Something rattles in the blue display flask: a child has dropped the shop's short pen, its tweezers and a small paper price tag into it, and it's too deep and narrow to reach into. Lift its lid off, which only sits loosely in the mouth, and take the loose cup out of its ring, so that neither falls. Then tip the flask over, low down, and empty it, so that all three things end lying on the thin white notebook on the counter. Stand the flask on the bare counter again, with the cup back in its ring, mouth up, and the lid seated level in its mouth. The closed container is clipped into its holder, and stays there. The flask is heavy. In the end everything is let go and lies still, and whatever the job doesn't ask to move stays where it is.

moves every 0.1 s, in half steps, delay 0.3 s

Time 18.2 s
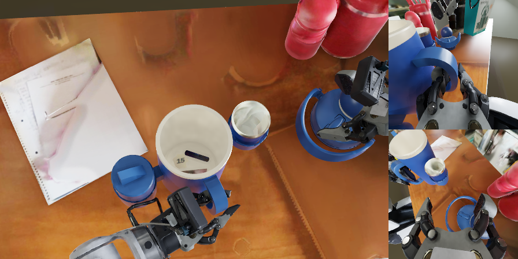C572 R556698326418550528537509592103e629650234 L519713289587512549548507413015e419695193

R451488482507472519500 L497464514508498495490
R463486483507472513500e470396574 L497466514508498497490
R473484486509474511500e467416566 L497466514508498497490
R489488493508482505500e475444542 L497466512508498497490
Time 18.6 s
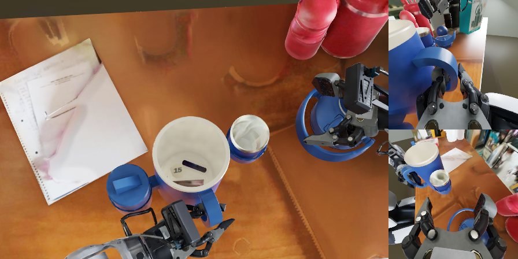C572 R546695323409537516520507598103e626649240 L516713283589512545544507411015e416693190

R490494497504488500500 L497476510506498496490
R484492497504490504500 L500486506
R484494495504490504500 L500492504
R486496495504492504500 L500494502
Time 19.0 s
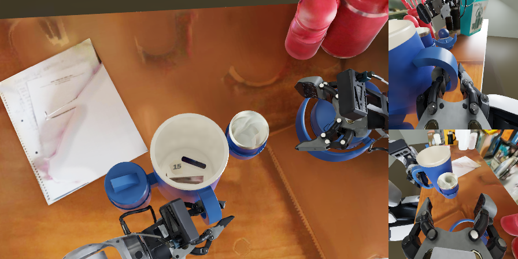C572 R541693320405530504506504600103e621637250 L516710284588510546545509411015e416693190

R486496495502492504500 L500496502
R486496495502492504500
R488498495504492502500
R492496497502494502500
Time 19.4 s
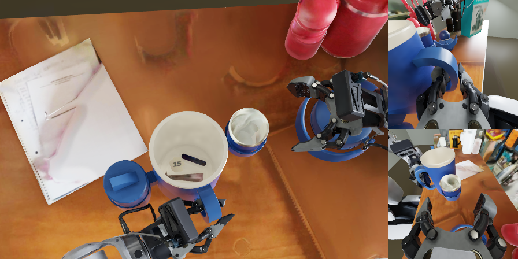C572 R538692319404527499500502600103e618637253 L516709284588509546545510411015e415693190

R496498500e489484511
Re493486508
hold
R500496502
